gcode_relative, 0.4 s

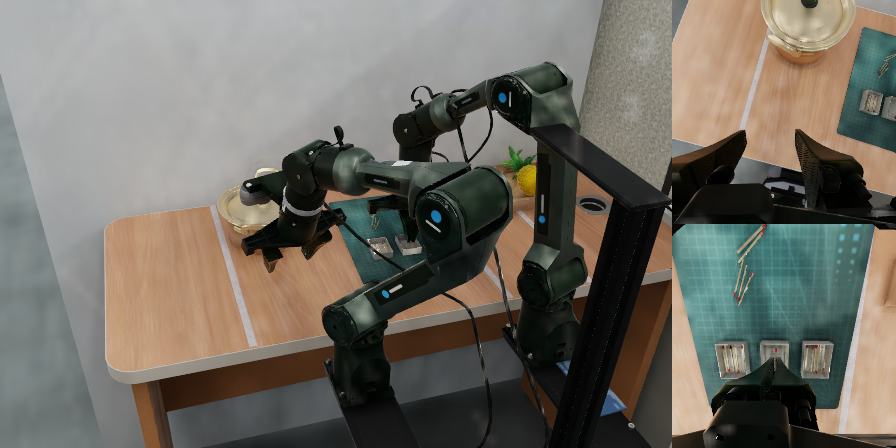R 289 -38 31, 0 1 -100, -4 -100 -1, 1. L 168 219 112, 37 10 -92, 27 -96 0, 60. Camera -690 379 734, 81 -23 -54, -27 -96 0

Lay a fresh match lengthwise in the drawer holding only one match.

T1 G91 G1 X-1.6 Y-3.1 Z-8.6 A-1.0 B1.6 C0.6 S0.0
